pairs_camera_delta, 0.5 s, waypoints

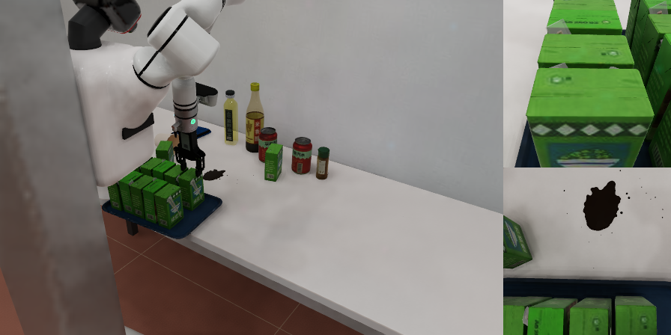R -167 2 1297, 0 78 63, 87 32 -39, 43. L -365 71 1409, 63 78 5, -49 44 -75, 0. Camera 788, 0 -86 -51

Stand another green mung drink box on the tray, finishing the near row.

R: position x=+167 y=-63 z=+68 rotation rx=+7.0 ry=-3.7 rz=-10.1 grip=+13 | L: position x=+0 y=+0 z=+0 rotation rx=+0.0 ry=-0.1 rz=+0.0
